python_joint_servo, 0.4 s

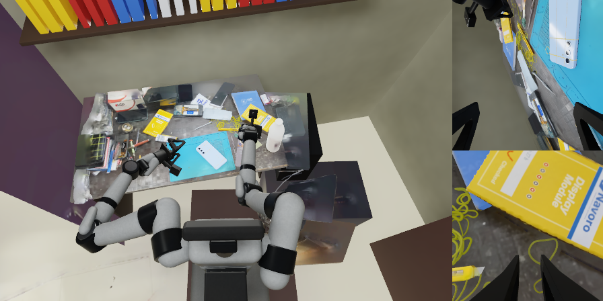R joints -11 -27 15 -75 -23 47 3, 634 -135 24, 65 -11 -75, -15 -99 1, 20. L joints 7 76 -3 -120 -42 -32 -6, 454 206 153, 59 -67 -45, -23 39 -89, 88. Camera -117 -20 1213, 47 2 -88, -1 -100 -2
right.servo_j([-0.193, -0.469, 0.258, -1.301, -0.409, 0.823, 0.061])
right.gripper.move(0.020)
left.servo_j([0.125, 1.319, -0.045, -2.088, -0.726, -0.552, -0.104])
left.gripper.move(0.088)

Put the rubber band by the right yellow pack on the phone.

right.servo_j([-0.233, -0.460, 0.291, -1.238, -0.399, 0.772, 0.050])
right.gripper.move(0.021)
left.gripper.move(0.090)
